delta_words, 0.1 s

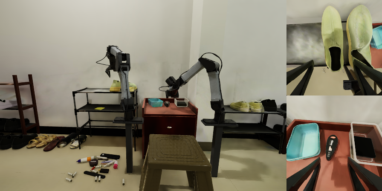R 252 262 1265, -6 62 78, 100 0 8, 66. L -257 65 1280, 2 91 41, 100 2 -9, 98. Camera 360, 0 19 98, 100 0 0

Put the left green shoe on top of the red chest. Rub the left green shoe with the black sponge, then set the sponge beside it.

R left 4 down 16 away 12 ccw 1 tipleft 2 L left 1 down 11 away 22 tipnear 2 cw 3 tipleft 2
